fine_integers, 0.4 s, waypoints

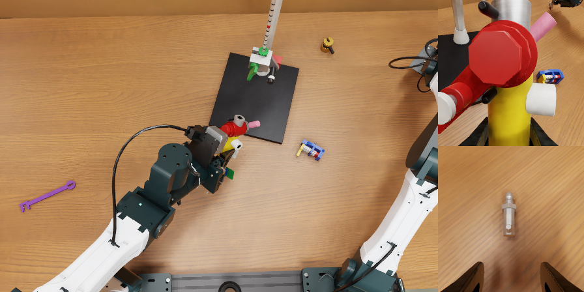R 547 -553 49, 50 -44 -74, -66 -75 0, 44. L 280 19 179, 60 -67 -45, -67 -72 18, 28. Camera 34 43 928, 32 -1 -95, -3 -100 0
54659,-55329,4946,25442,-9664,9755,4433,27974,1880,17884,21818,-7304,12363,2776

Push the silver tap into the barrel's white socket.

55286,-56114,6733,25140,-9560,10327,4536,28029,1890,17872,21828,-7299,12309,0
